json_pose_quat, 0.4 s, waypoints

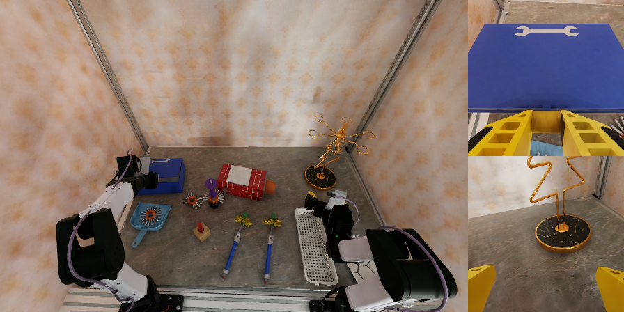R 368 -316 109, 96 -12 -25, -16 -98 -13, 93. L 425 408 138, 70 7 -71, 10 -100 0, 24. Camera -86 24 823, 69 3 -72, 4 -100 -1
{"right": {"position": [0.368, -0.316, 0.109], "rotation": [0.003, -0.782, 0.104, -0.614], "gripper": 0.093}, "left": {"position": [0.425, 0.408, 0.138], "rotation": [0.019, -0.924, -0.045, -0.379], "gripper": 0.024}}

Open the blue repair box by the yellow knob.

{"right": {"position": [0.368, -0.317, 0.109]}, "left": {"position": [0.423, 0.407, 0.137], "rotation": [0.017, -0.926, -0.041, -0.375], "gripper": 0.019}}
